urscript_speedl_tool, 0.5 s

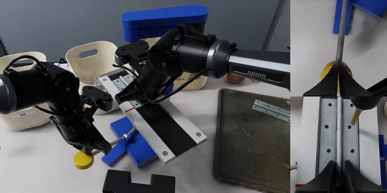R -12 406 443, -27 86 43, 84 -1 54, 14. L -139 474 335, 7 99 11, 84 0 -55, 0. Camera 597, 0 68 74, 100 0 0

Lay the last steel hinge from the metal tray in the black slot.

speedl(in_tool([-0.065, 0.025, -0.081, 0.00, -0.01, -0.01]), a=5) # right
rq_move(177) # right
speedl(in_tool([0.000, 0.000, 0.000, 0.00, 0.00, 0.00]), a=5) # left
rq_move(255) # left
